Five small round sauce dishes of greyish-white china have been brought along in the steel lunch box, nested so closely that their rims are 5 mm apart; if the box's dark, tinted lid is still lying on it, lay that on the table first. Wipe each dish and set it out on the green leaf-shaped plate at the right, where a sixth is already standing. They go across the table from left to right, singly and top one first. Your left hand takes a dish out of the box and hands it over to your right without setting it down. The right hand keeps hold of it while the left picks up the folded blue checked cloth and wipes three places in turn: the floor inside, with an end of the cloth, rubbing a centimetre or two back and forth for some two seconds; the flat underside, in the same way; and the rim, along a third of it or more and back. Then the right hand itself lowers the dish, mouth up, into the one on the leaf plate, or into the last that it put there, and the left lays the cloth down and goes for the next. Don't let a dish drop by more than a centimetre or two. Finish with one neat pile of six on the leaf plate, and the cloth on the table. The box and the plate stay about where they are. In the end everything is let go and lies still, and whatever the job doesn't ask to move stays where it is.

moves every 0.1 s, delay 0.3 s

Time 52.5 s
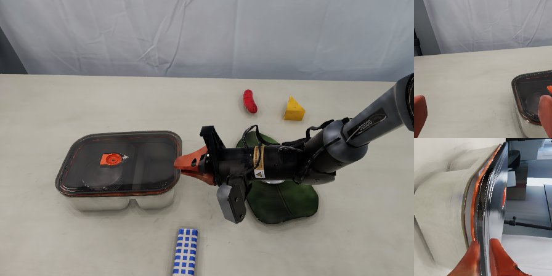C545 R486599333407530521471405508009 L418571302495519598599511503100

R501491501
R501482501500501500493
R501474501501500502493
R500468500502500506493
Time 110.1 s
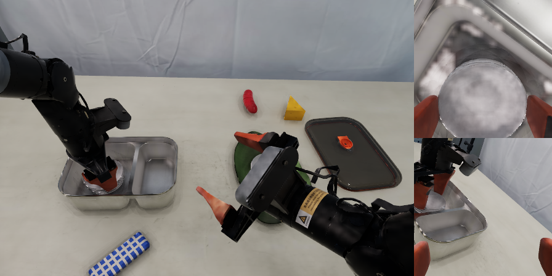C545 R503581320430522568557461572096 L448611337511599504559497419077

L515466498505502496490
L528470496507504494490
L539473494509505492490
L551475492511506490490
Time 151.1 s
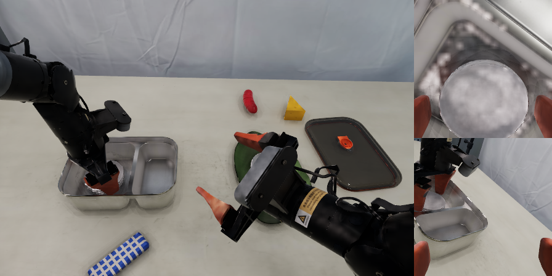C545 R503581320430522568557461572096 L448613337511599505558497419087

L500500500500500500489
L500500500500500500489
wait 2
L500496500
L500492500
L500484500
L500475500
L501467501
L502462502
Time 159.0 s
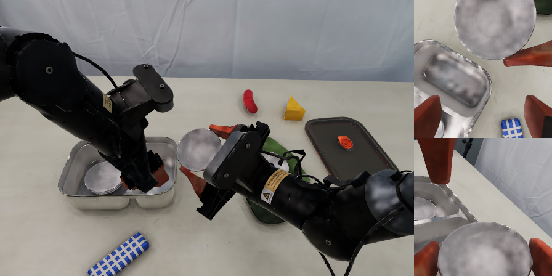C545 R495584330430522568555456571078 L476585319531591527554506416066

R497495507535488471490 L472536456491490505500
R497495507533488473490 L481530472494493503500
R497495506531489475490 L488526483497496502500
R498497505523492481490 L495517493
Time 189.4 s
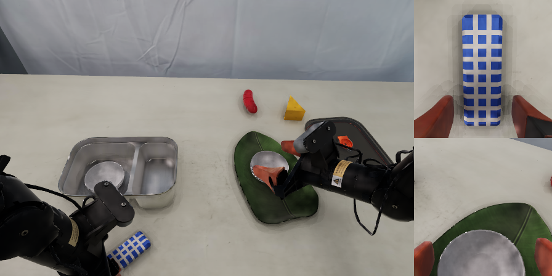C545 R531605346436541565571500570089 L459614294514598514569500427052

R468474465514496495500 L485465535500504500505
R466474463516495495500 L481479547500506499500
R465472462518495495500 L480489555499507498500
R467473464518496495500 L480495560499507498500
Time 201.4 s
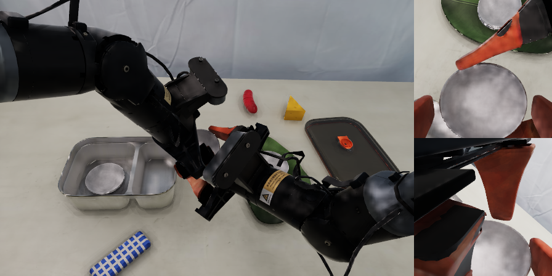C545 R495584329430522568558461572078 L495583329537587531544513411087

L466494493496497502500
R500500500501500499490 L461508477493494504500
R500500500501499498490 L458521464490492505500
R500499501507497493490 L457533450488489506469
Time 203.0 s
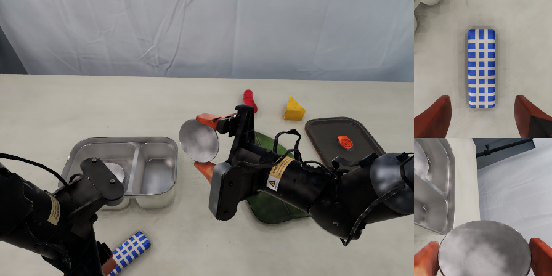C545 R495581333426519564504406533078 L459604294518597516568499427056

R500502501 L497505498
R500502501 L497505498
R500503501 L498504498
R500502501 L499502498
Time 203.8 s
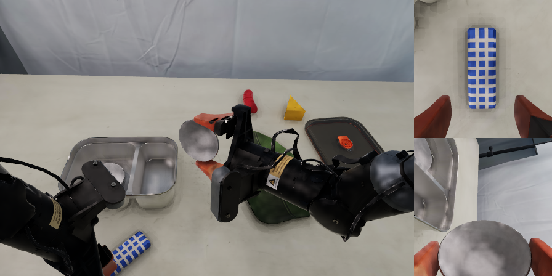C545 R495582333425520563498404528078 L459605294518597516568500427056

hold
L500504500
L500509501
L501518502500499500500
L502525502
L502529502
L503530502
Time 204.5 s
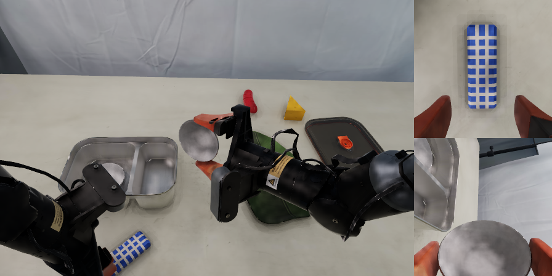C545 R495582333425520563498404529078 L459607294517597515568500427056

L503524502
L503518502
L503509501
L503504501
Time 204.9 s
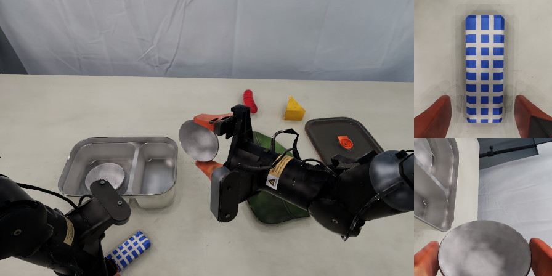C545 R495582333425520563498404529078 L458616294516598515569500428056

L502501500500500499464
L502501500500500499464
L501501500500500499478
L500501500500500499488
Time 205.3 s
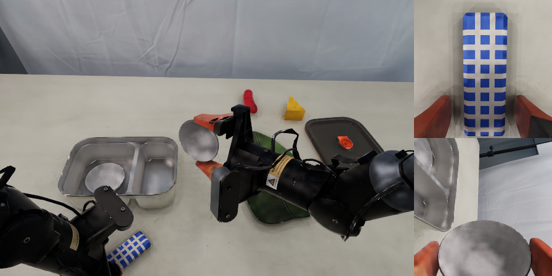C545 R495582333425520563498404529078 L459619294516597516569500428050

L500501500500500500488
L499501500500499500488
hold
hold
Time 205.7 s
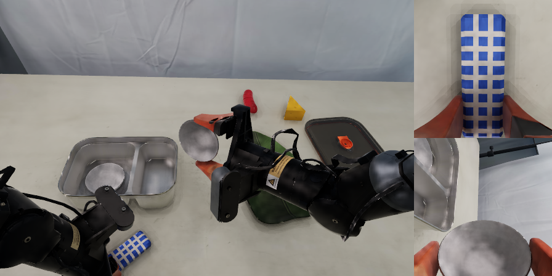C545 R495582333425520563498404529078 L459619294517597516568500427033

L499500499
hold
L499492500
L499483499
L499466499
L501452501
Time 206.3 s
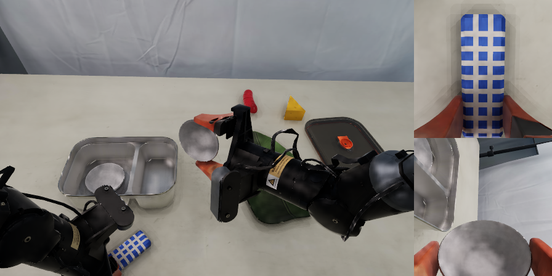C545 R495582333425520563498404529078 L459619294517597516569499428033

L507439507
L510432510
L517432517
L522434521
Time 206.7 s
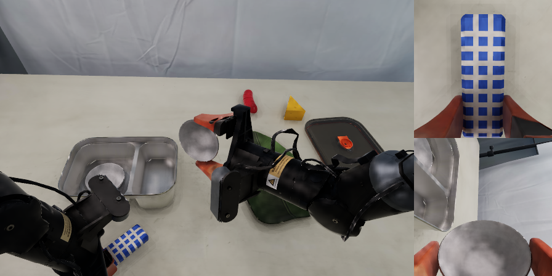C545 R495582333425520563498404529078 L459610294517597515569499427033

L527445524500500501490
L530457525
L528475523
L525486521
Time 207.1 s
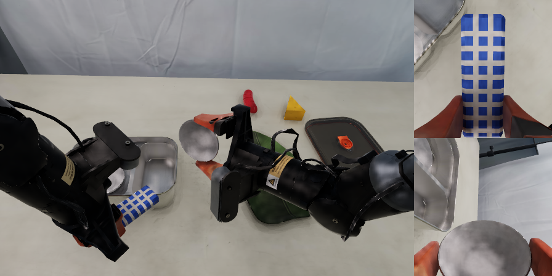C545 R495582333425520563498404529078 L466590300518597516569499428033

L518492515
L512494510
L506494505
L502494502
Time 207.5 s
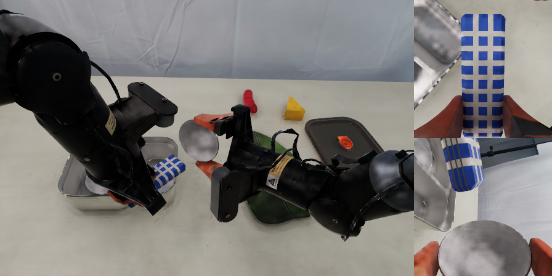C545 R495582333425520563498404529078 L476583308517597515569499427033

L500494501
L500494501
L500493501
L500493501
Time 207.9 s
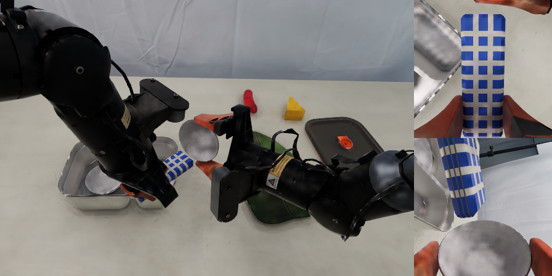C545 R495582333425520563498404529078 L478583310517598514569499427033

L500494500
L500497500
L500498500
hold
hold
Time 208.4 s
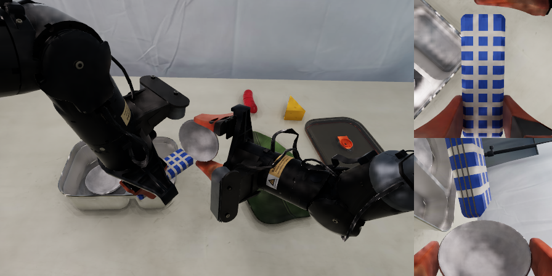C545 R495582333425520563498404529078 L478582310516598515569500427033

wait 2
L503500505499501500490
L506502509
L511506518
L514510524498500501490
L514511525
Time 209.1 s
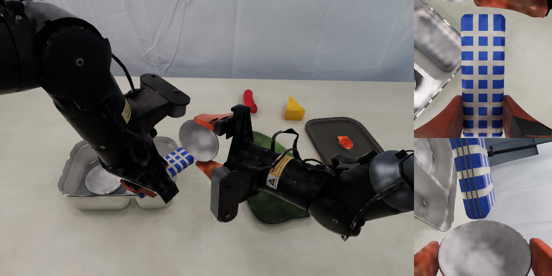C545 R495582333425520563498404529078 L479581311516598515569500427033

L513510523
L509508515
L506506510
L503501506
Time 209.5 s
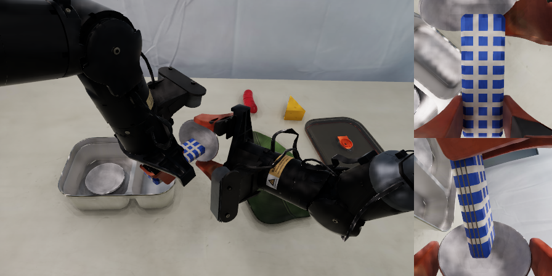C545 R495582333425520563498404529078 L483583318515598514569500427033

L501497504
L500494504
L500492505
L500499502
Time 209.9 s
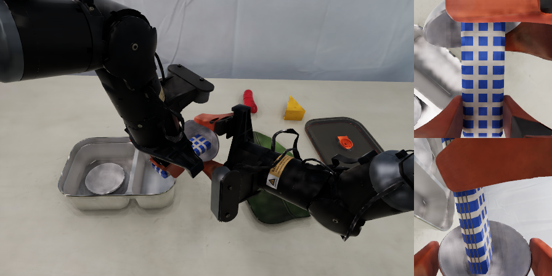C545 R496582333426520564498404529078 L485584321515598514569500427033

L500507500
L500512499
L501515498
L501516498
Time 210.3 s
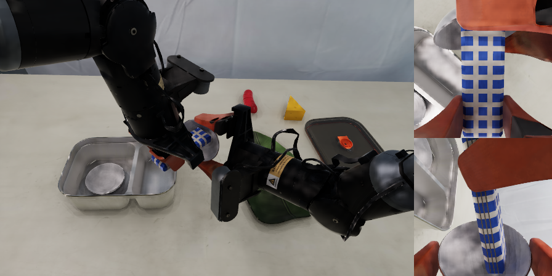C545 R496582333426520564498404529078 L485581322515598514569500427033

L501517497
L501510499
L502502501
L502497502
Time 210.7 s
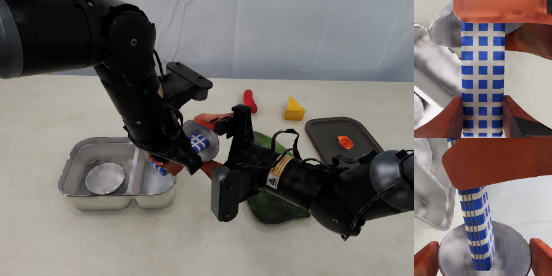C545 R496582333426520564498404529078 L484584321515598514569500427033

L502493503
L502492503
L502491504
L501499502
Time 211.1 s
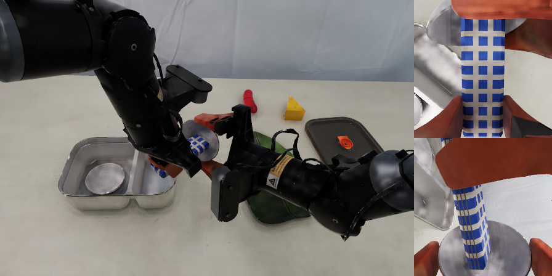C545 R496582333426520564498404529078 L484584321515598514569500427033

L501507500
L500512499
L500515498
L501517497
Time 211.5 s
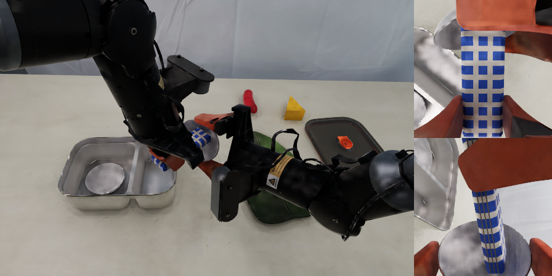C545 R496582333426520564498404529078 L485581322515598514569500427033

L501517497
L502509500
L503501501
L503496502
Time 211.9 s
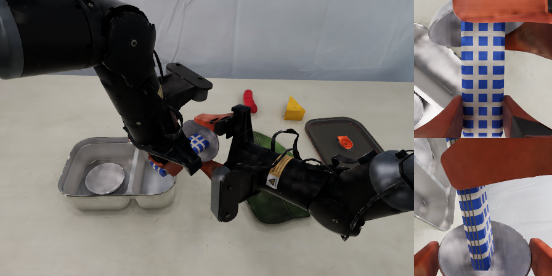C545 R495582333426520564498404529078 L484584321514598514569500427033

L503493503
L502491504
L502491505
L502495503
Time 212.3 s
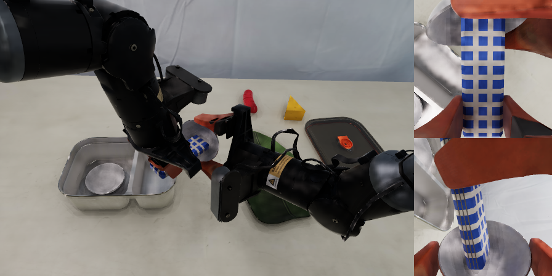C545 R495582333426520564498404529078 L484584321514598514569500427033

L501499502
L501502502
L500502502
L500502502
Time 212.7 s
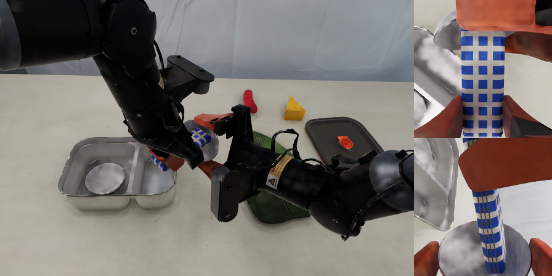C545 R495582333426520564498404529078 L485581322515598514569500427033

L500502502
L501502502
L501502501
hold
hold
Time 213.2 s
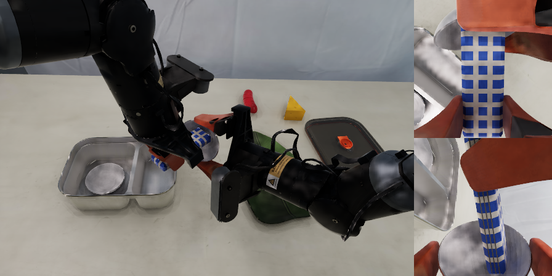C545 R496582333426521564498404529078 L485581322515598513568499427033

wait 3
L497502498
L493503495501500499490
L485506487503500498490
L478507480504500497490
R500500500496501503490 L474507473505500496490
R500501500492502506490 L472507471505501495490
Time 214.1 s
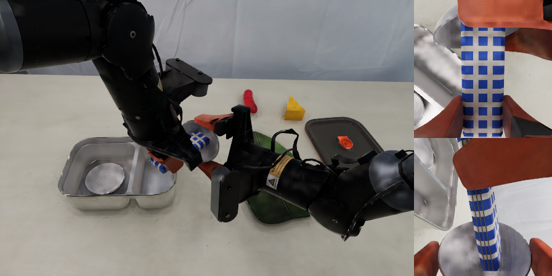C545 R496582333426521564498404529078 L484583321515598513569499427033

R501501500482504514490 L475506474504501495490
R501501500473506522490 L478505477504501495490
R501501500461509531490 L486503484503501497490
R501501500453511538490 L491501489
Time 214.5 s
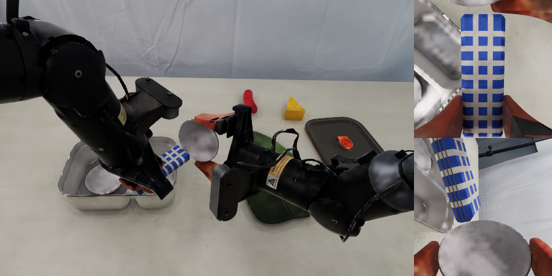C545 R495582333425520563503406533078 L475586314519596518569500428033

R501502501444512545490 L496499494
R501502501439514549490 L498498496
R501502500435515552490 L499498496
R502503500433515553490 L499498496
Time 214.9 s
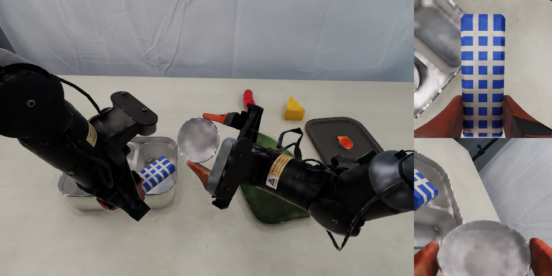C545 R495582333425520563537434565078 L471587310522595521569500427033

R502503501434515552490 L498498496
R502504501436515551490 L499499496
R502504501443513545490 L500500498
R502504501448512541490 L501500499
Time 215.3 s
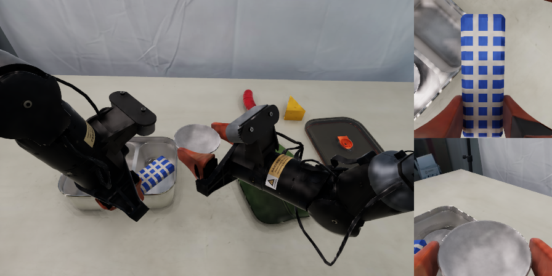C545 R495581333424519562565519574078 L471587309523595521569500427033

R503504501459510532490 L506499505
R502504501467508525490 L511499510
R502504501479506515490 L518498516
R502504501488504508490 L521499519
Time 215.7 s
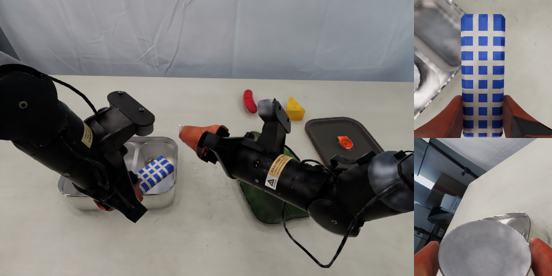C545 R494581333424519562545584531078 L470587309523595521569500427033

R503504501494502503490 L520499517
R503504501497502500490 L517499514
R503504501 L512499509
R503504501 L507499506
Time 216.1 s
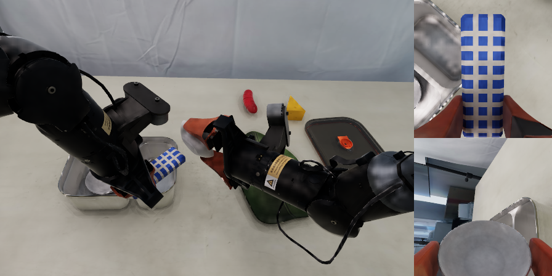C545 R494581333424518562529595508078 L476586314524595522568500427033

R503504501 L504500503
R502504500 L503500502
R502503500 L502500502
R501503499 L502500501
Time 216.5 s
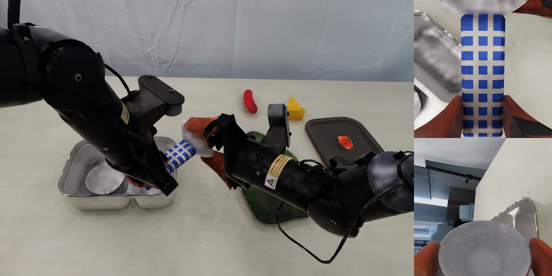C545 R495581333424518563528596506078 L479586317524595521568499427033

R501502499 L502500501
L502500502
L502500502
hold
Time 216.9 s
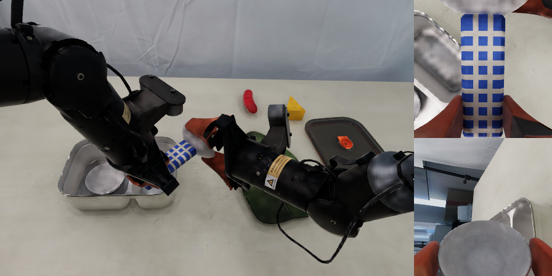C545 R495582333425519563529595506078 L479586317523595521568499427033

hold
hold
hold
L501503501
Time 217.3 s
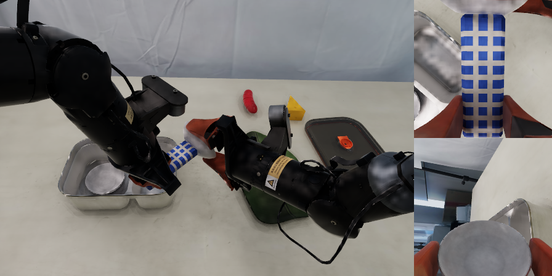C545 R495582333425520563530595505078 L479586317523595520568499427033

L502506501
L503509502
L504512502
L503506501
L500499500
L498494500
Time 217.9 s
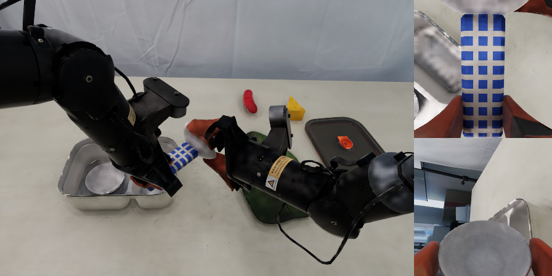C545 R495582333425520563530595505078 L480587317522595520568499427033

L497490500
L497487499
L496485499
L497492500
